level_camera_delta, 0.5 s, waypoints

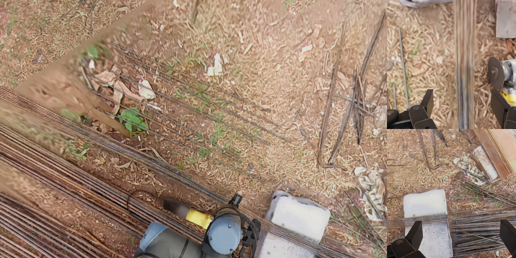R 406 542 -478, 21 88 42, 89 0 -46, 88. L 60 902 -267, 12 99 -7, -47 -1 -88, 67. Camera 1059, -8 100 2, 100 8 0

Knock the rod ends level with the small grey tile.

L547521362498501497501
